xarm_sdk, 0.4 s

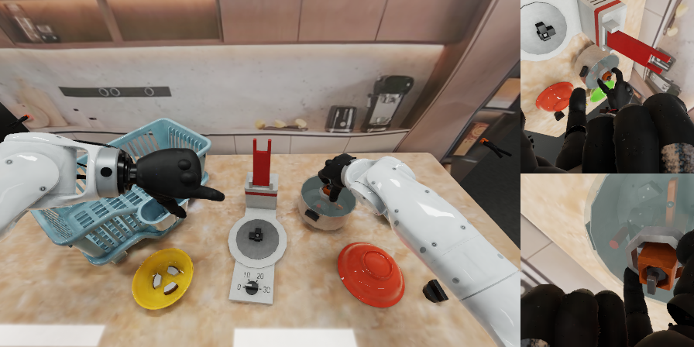R 601 -225 107, 0 0 -100, -100 -7 0, 52, tips -17 -121 191, -14 -178 190, -10 -141 106, 3 -138 95, 18 -131 88. L 451 127 257, 7 -16 -98, 42 -89 18, 63, tips -24 117 187, -19 194 186, -14 141 92, 4 140 85, 17 139 82. Camera 170 -9 615, 70 1 -71, 1 -100 0
right.set_servo_cartesian([600.7, -224.8, 106.7, 179.8, 0.1, -86.2])
right.set_gripper_position(473)
right.move_thumb(-17.3, -120.6, 190.9)
right.move_index(-14.3, -178.1, 189.6)
right.move_middle(-9.5, -140.5, 106.0)
right.move_ring(3.0, -137.5, 94.9)
right.move_little(18.3, -130.7, 87.7)
left.set_servo_cartesian([451.5, 127.3, 256.8, 169.9, 0.2, 25.4])
left.set_gripper_position(566)
left.move_thumb(-24.4, 116.6, 187.1)
left.move_index(-19.1, 193.9, 185.9)
left.move_middle(-14.5, 140.6, 91.9)
left.move_ring(3.7, 140.1, 85.0)
left.move_little(17.1, 139.1, 81.6)

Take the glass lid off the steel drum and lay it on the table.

right.set_servo_cartesian([599.3, -226.1, 164.5, 179.7, 0.0, -86.3])
right.set_gripper_position(317)
right.move_index(-14.4, -178.4, 189.7)
left.set_servo_cartesian([451.5, 127.3, 256.5, 169.9, 0.2, 25.4])
left.set_gripper_position(594)
left.move_thumb(-24.3, 116.6, 187.1)
left.move_index(-19.1, 193.8, 185.9)
